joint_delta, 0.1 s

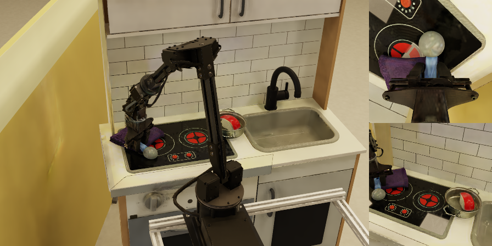R joints 26 15 31 -8 31 -8, 294 125 26, 22 3 -97, -63 77 -12, 23. Camera -769 246 784, 82 -18 -55, -22 -98 0

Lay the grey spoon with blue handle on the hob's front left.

R507444502514542486493
